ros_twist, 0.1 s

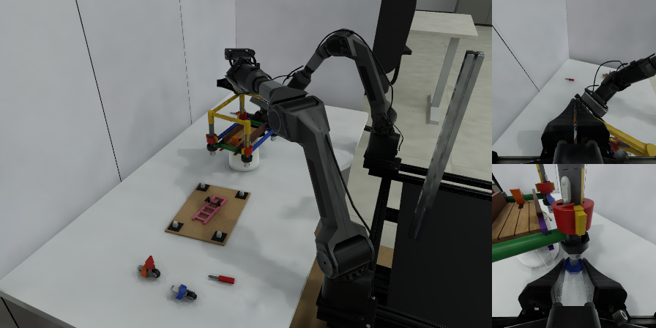R 419 -154 41, 43 79 -43, 88 -48 0, 28. L 417 -143 217, 33 -79 -51, -92 -39 0, 0. Camera -31 842 643, 34 -77 -55, -91 -41 0

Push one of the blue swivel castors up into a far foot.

right_twist: {linear: {x: -0.002, y: 0.006, z: -0.001}, angular: {x: 0.00, y: 0.00, z: 0.00}}
right_gripper: {position: 0.017}
left_twist: {linear: {x: -0.004, y: 0.001, z: -0.006}, angular: {x: 0.00, y: 0.00, z: 0.00}}
left_gripper: {position: 0.000}
